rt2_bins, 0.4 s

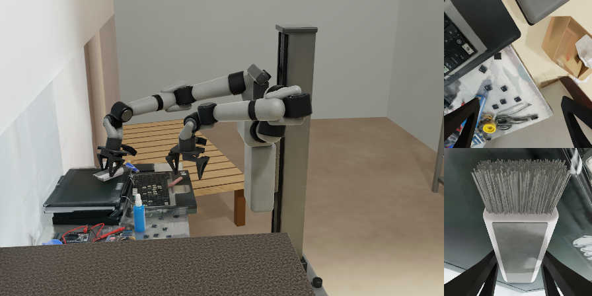R 610 -8 104, 26 21 -94, -67 74 -1, 43. L 326 215 174, 0 -1 -100, -84 54 0, 89. Base. Camera 456 1825 855, -14 -93 -34, -99 15 0

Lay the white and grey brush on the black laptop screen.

0 129 131 126 129 127 130 167 128 128 128 128 128 128 3 128 128 128
